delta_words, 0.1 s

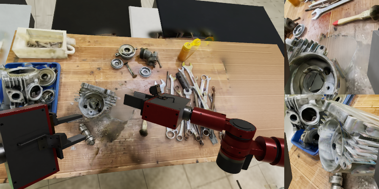R 52 454 214, -85 37 38, 53 66 54, 44. L -87 448 121, 75 45 48, 20 54 -82, 43. Camera 646, 15 88 45, 99 -17 0

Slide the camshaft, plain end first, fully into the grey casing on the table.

R tipaway 0 open 1 L right 13 down 14 near 2 tipnear 1 cw 2 tipleft 4 open 1
